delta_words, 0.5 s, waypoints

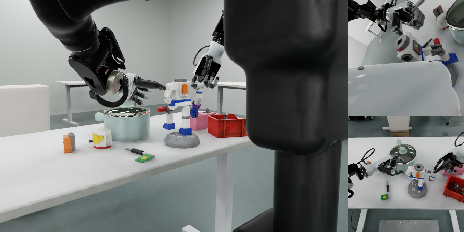R 82 58 919, -57 39 -72, -36 67 65, 26, tips -67 134 179, -67 174 195, -65 125 142, -84 131 131, -103 137 119. L -42 62 850, 88 -3 47, -47 0 88, 43, tips 38 108 195, 41 182 210, 45 124 155, 66 127 146, 87 134 139. Camera 254, 0 18 98, 100 0 0

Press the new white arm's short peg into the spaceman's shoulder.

R right 0 tipaway 0 close 26t500500500i500500500 L right 9 down 2 away 5 tipaway 0 open 7t500501500i500500500m500500500
